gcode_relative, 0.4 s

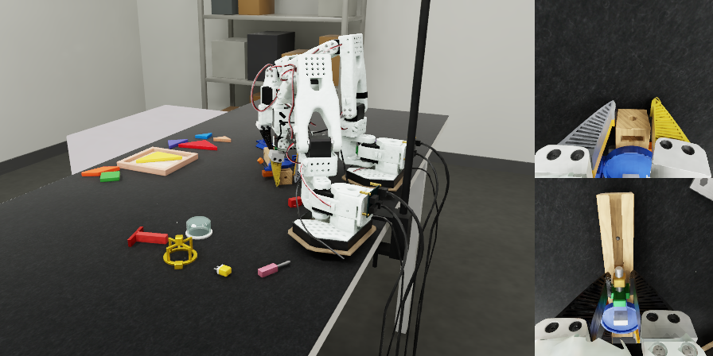R 187 -146 43, 0 1 -100, -81 -59 -1, 10. L 140 -62 16, -1 3 -100, 79 61 1, 25. Camera -224 738 340, 42 -84 -35, -89 -45 0

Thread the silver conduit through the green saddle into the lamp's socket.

T1 G91 G1 X3.0 Y1.2 Z1.0 A0.0 B0.4 C1.0 S25.0
T2 G91 G1 X0.2 Y0.0 Z-0.6 A0.0 B0.0 C0.0 S14.5
